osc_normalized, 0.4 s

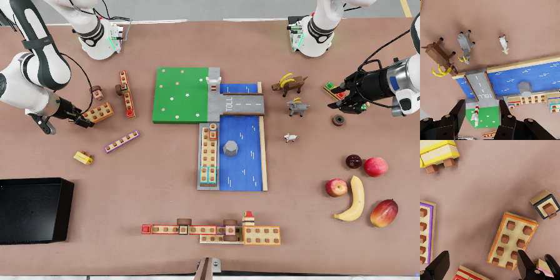R 420 -496 94, -13 23 -96, -68 -73 -9, 89. L 468 417 333, -21 -43 -88, 95 -30 -8, 49. Camera 855 34 1047, -33 -1 -94, 0 100 -2

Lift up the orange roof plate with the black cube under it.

[-0.131, -0.246, -0.058, -0.039, 0.074, -0.253, -0.99, 0.000, 0.000, 0.000, 0.000, 0.000, 0.000, -0.08]
